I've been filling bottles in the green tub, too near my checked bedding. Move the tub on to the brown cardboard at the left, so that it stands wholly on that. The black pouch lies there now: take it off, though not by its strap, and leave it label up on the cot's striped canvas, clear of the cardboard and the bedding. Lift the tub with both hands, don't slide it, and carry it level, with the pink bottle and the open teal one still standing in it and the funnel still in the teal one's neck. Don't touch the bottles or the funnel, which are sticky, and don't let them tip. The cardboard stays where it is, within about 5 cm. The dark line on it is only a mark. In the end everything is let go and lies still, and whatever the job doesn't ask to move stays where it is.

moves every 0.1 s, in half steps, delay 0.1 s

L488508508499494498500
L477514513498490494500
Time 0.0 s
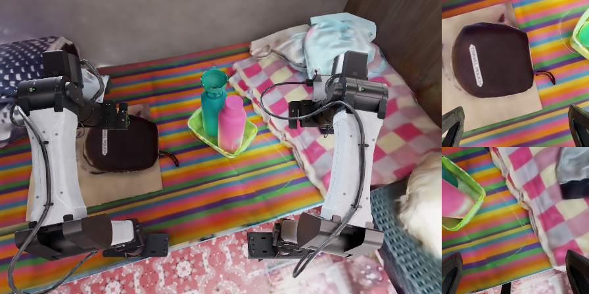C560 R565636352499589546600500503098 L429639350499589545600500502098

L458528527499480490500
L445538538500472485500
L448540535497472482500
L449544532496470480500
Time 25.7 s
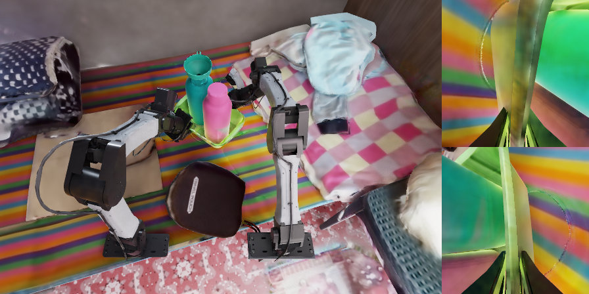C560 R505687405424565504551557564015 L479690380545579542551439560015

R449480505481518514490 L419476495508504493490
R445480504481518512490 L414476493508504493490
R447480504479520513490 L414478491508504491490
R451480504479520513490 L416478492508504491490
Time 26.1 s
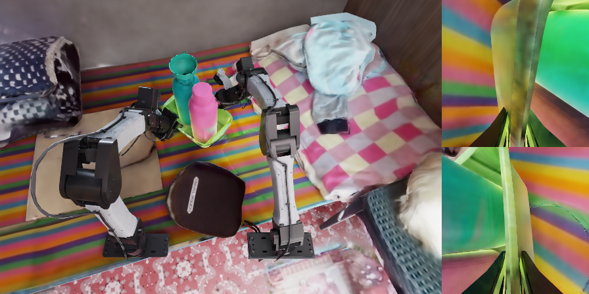C560 R491687405424564505552557564015 L465691381545579542552439560015

R451480504479520513490 L415478488508504491490
R454478506479522513490 L415478488508506491490
R458478507479522513490 L417478490508506493490
R458480507481522512490 L417480490508506493490
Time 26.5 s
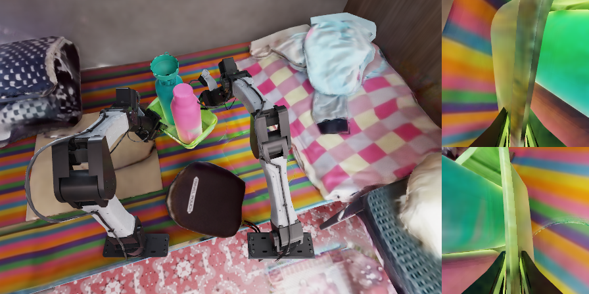C560 R477687403423564505552557563015 L451691379545579542553439559015

R461482508480524510490 L419484487508506491490
R465484509480524508490 L423488486508506491490
R466486506480524508490 L422492484507506489490
R464488507480526508490 L421494480507506489490
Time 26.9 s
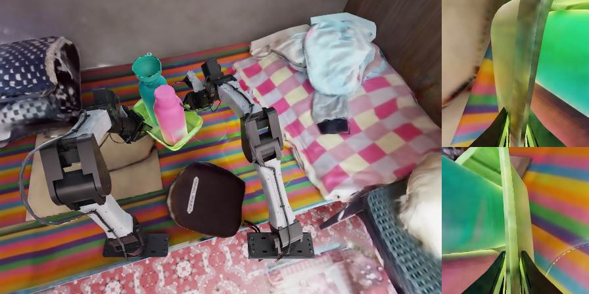C560 R466686400423563506552557563015 L439690377545579541554439558015

R467488508480526508490 L421494480508506491490
R466488504480526508490 L421496474507506489490
R464488505480526508490 L418496473510504491490
R469488507480526508490 L423498473510504491490
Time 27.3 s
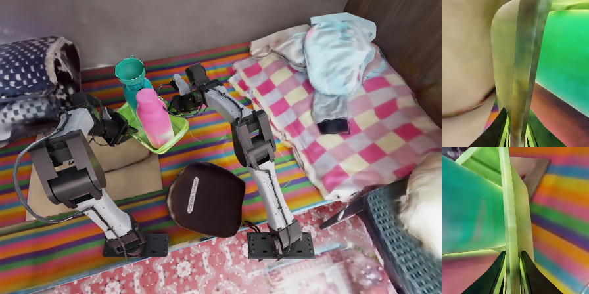C560 R452686395423563508553558562015 L425690373546579540555439557015

R468486506480526508490 L422500470510504491490
R464486507480526510490 L419500468510504493490
R467488508480526510490 L421500468510502493490
R462488507480526510490 L419502466508502493490
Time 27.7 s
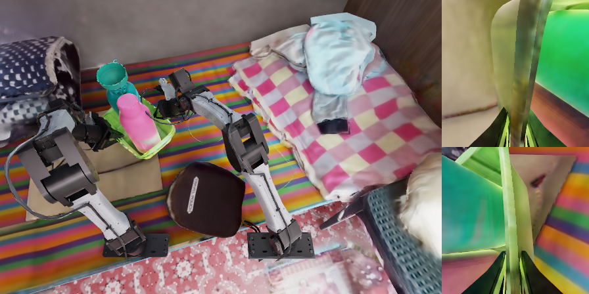C560 R441685389423563510555557561015 L413689367547579540556439556015

R461488508480526510490 L416506463508502493490
R462488512481526512490 L416506465509500495490
R456490513483526512490 L414508464509498495490
R455488516483526512490 L411508462509498495490
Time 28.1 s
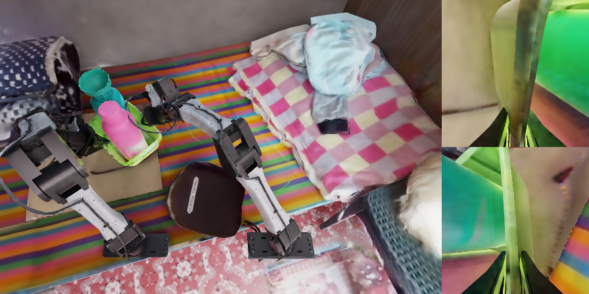C560 R431687382424564510557558559015 L402690360548579537557439556015

R461488522485526511490 L419506466511498495490
R461492524485526511490 L421510466511498495490
R460496527485526511490 L421514466511498495490
R476510537484526509490 L436524474513496494490
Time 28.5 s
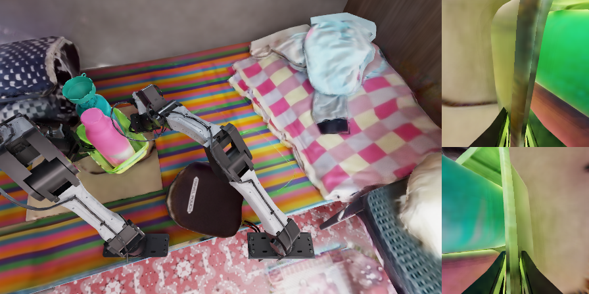C560 R421689376424565510558559557015 L393692355549580535557440556015

R493522544484526509490 L452534481512496492490
R506522546486524508490 L474532491510496493490
R512520546488520508490 L485524498510498493490
R512518534489516505490 L493520498508498493490
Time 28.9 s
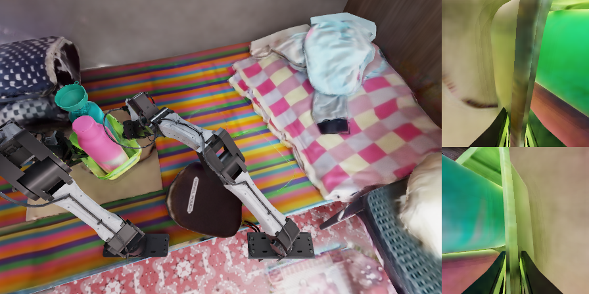C560 R416694373424565510558559556015 L387697352549580534557440556015

R510522524489512504490 L499520496506498492490
R507526517488510502490 L503522495504498493490
R504526513490508501490 L505522494503498491490
R503528510490506501490 L506522494503500491490
